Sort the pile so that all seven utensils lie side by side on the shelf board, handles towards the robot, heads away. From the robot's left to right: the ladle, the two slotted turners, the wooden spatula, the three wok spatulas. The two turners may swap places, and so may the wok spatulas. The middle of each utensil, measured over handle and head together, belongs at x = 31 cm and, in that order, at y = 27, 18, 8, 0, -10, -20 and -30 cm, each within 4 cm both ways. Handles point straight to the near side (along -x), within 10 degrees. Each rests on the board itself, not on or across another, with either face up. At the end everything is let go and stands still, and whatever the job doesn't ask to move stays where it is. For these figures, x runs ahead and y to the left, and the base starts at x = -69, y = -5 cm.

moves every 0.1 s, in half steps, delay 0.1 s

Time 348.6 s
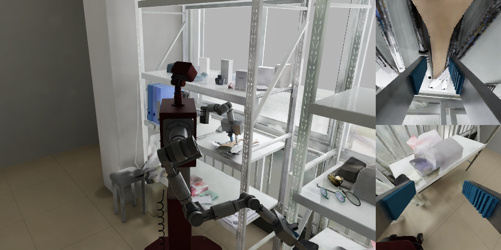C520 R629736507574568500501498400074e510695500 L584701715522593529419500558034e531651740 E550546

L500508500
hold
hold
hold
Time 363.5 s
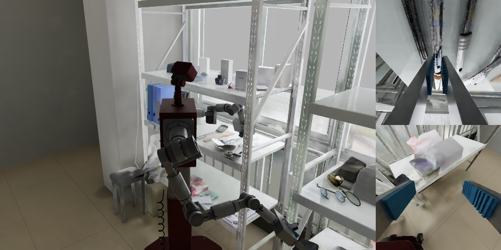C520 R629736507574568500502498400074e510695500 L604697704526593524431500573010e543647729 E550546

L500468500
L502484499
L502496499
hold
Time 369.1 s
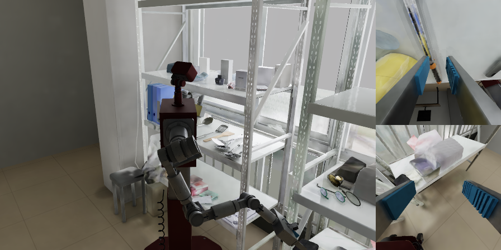C520 R630736507574568500502498400074e510695500 L513698789472593478552496415026e492639761 E550546

L571488442489558483500
L574498442491558482500
L576504448494556479500
L579504451496554475500
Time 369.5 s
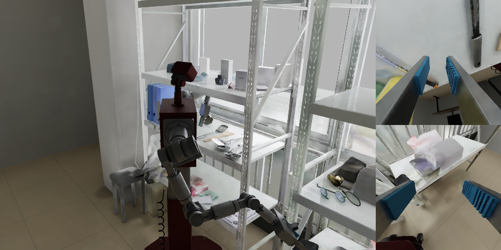C520 R630736507574568500502498400074e510695500 L528696777476596483512485402026e494641760 E550546

L580504456501554472500
L581506457504554469500
L579504459508552468500
L578502457513552467500
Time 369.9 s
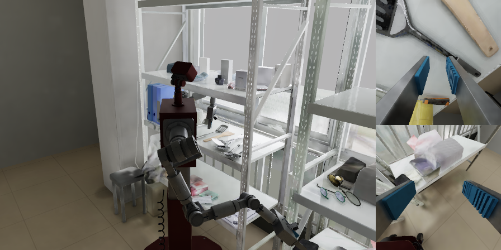C520 R630736507574568500502498400074e510695500 L545696768492599491469489406026e495643760 E550546

L575502457518554471500
L572502456520554474500
L567498450524554479500
L563496444529554485500
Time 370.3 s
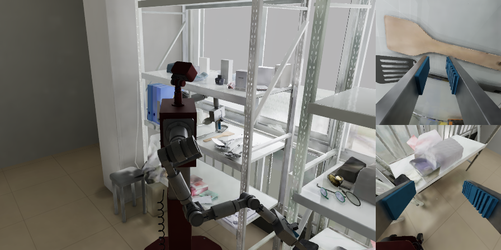C520 R630736507574568500502498400074e510695500 L562696758512599504434511426026e495645759 E550546

L556496436531556494500
L554496433532556498500
L547494428531556504500
L541492422532554508500
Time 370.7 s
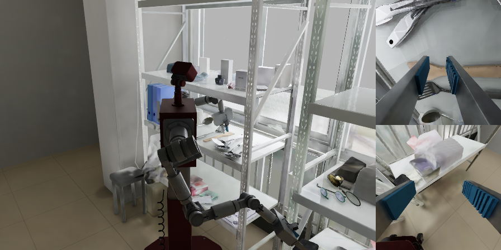C520 R630736507574568500502498400074e510695500 L573696744520596519411526463026e506648755 E550546

L534494417530554512500
L530494415525554516500
L527494411521554517500
L524496408518556516500
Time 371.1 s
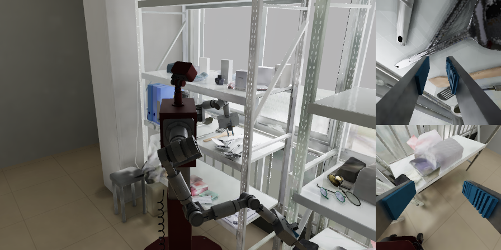C520 R630736507574568500502498400074e510695500 L580695727521593530402520507026e524650746 E550546

L524498408516556518500
L524498408515554519500
L525498428513544513500
L525498445512536509500
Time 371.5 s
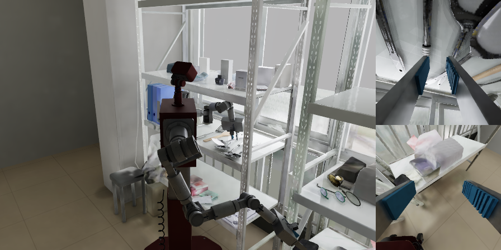C520 R630736507574568500502498400074e510695500 L585694708522592532412505547026e538648734 E550546

L513500472506518505500
L504500492
hold
hold
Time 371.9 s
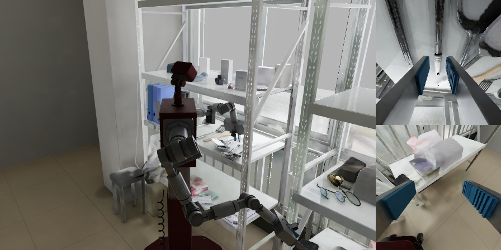C520 R629736507574568500501498400074e510695500 L588694702523592533418500557026e543647730 E550546

hold
L502508503
L505516506496502501500
L505526506
L503534508497500502500
L504536505
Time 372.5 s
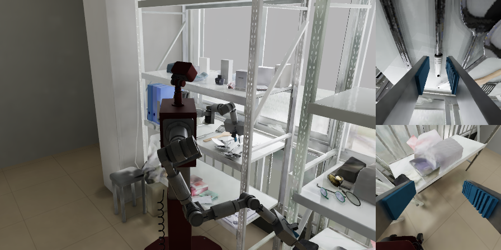C520 R629736507574568500501498400074e510695500 L588697703523592530418501558026e541648731 E550546

L504536505497500502500
L502532503
L501526504
L501518502
